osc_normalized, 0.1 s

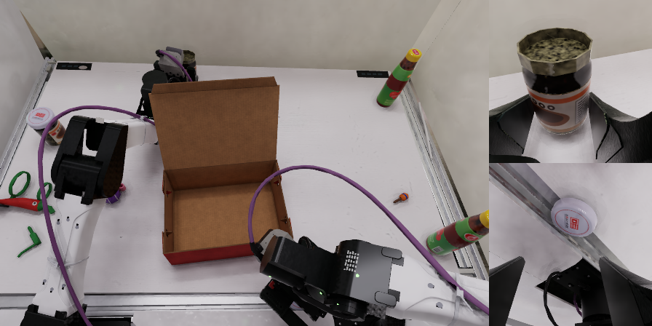R 64 -141 75, 11 13 -99, 74 -68 0, 86. L 685 144 52, 97 -25 -3, -25 -97 0, 60. Camera -1 5 702, 51 -4 -86, -2 -100 4

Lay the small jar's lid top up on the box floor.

[-0.001, -0.002, -0.008, 0.009, -0.022, -0.098, -0.95, 0.000, 0.000, 0.000, 0.000, 0.000, 0.000, 0.59]
